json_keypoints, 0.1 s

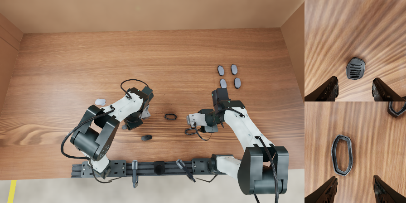R 185 -190 45, -5 37 -93, 100 8 -3, 45. L 203 147 31, -19 34 -92, -87 -49 0, 35. Camera 19 0 903, 32 3 -95, -2 -100 -4
{"right": {"points": [191.3, -234.8, 156.5, 152.3, -192.6, 46.2, 217.5, -187.5, 44.4]}, "left": {"points": [226.2, 106.2, 141.8, 179.4, 133.3, 31.2, 227.5, 160.3, 31.2]}}

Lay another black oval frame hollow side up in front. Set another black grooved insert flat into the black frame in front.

{"right": {"points": [183.7, -225.7, 147.6, 144.3, -190.1, 35.3, 207.9, -180.5, 34.4]}, "left": {"points": [226.1, 106.4, 142.0, 179.2, 133.4, 31.3, 227.8, 160.6, 31.4]}}
